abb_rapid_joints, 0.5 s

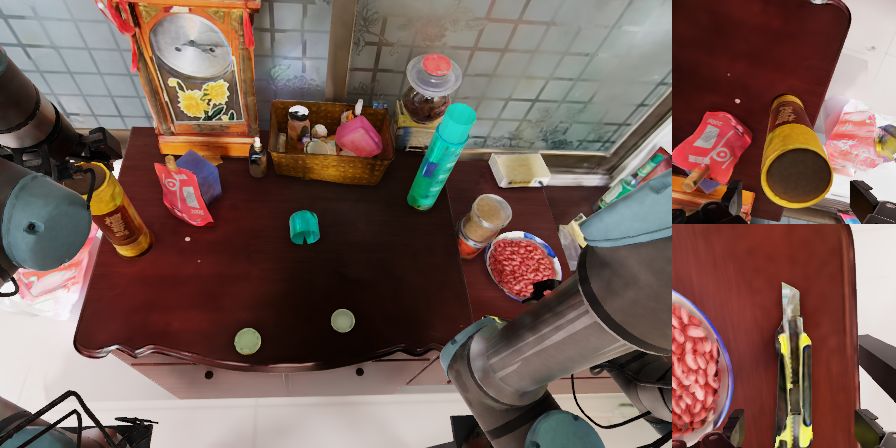R joints 27 -90 155 -149 -81 -147, 265 -487 70, 9 16 -98, -99 12 -7, 88. L joints 65 -114 120 -109 -78 -39, 419 360 390, 29 9 -95, -27 96 1, 88. Camera -10 14 959, 51 -8 -86, -3 -100 8
T_ROB_R: MoveAbsJ [26.8,-89.8,154.6,-149.0,-81.0,-147.3], vmax, fine, tool0;
T_ROB_R: g_MoveTo 87.6;
T_ROB_L: MoveAbsJ [64.6,-113.8,119.7,-109.1,-78.1,-39.0], vmax, fine, tool0;
T_ROB_L: g_MoveTo 87.5;

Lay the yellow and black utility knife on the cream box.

T_ROB_R: MoveAbsJ [28.6,-82.1,155.7,-157.8,-81.0,-145.5], vmax, fine, tool0;
T_ROB_R: g_MoveTo 54.6;
T_ROB_L: g_MoveTo 87.6;
